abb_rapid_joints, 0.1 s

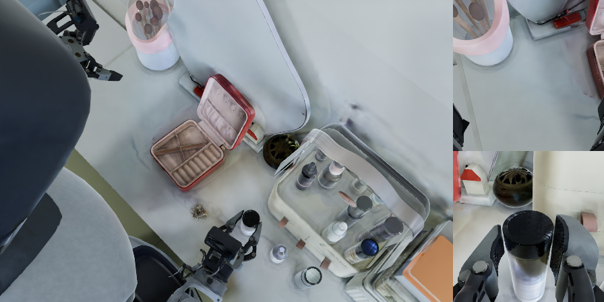R joints -120 -90 80 -99 -98 0 -29, 327 -126 95, 98 19 0, 19 -98 0, 42. L joints 109 -80 -123 -134 50 -30 -61, 353 341 225, 78 -23 -58, -27 -96 1, 121. Camera 149 -224 1021, 26 25 -93, 70 -71 0
T_ROB_R: MoveAbsJ [-120.2,-90.1,80.4,-99.2,-98.0,0.1,-29.2], vmax, fine, tool0;
T_ROB_R: g_MoveTo 42.2;
T_ROB_L: MoveAbsJ [109.0,-80.2,-122.6,-133.7,50.4,-29.9,-61.2], vmax, fine, tool0;
T_ROB_L: g_MoveTo 120.6;

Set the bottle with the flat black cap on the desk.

T_ROB_R: g_MoveTo 52.5;
